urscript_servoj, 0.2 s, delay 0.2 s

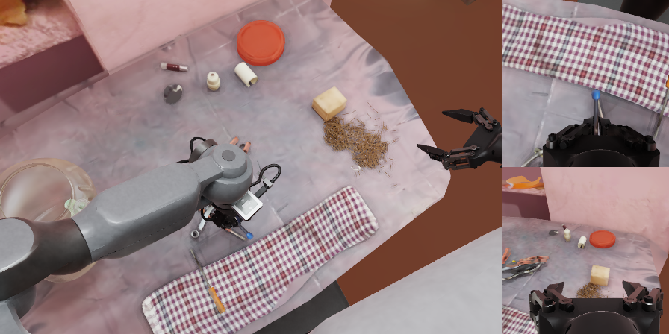R joints 84 -73 -86 116 5 -29 -80, 301 -448 257, 75 33 -56, 40 -92 -1, 89. L joints -12 -77 80 -89 10 7 66, 342 -47 74, -11 -4 -99, -32 95 0, 10. Camera 124 30 1110, 29 -15 -95, -45 -89 0
servoj([1.4687, -1.2723, -1.4935, 2.0181, 0.0844, -0.5101, -1.3927]) # right
rq_move(0) # right
servoj([-0.2102, -1.3395, 1.4021, -1.5461, 0.1697, 0.1227, 1.1483]) # left
rq_move(227) # left

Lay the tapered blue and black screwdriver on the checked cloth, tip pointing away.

servoj([-0.1483, -1.3756, 1.4754, -1.7286, 0.3294, 0.1123, 1.1701]) # left
rq_move(255) # left
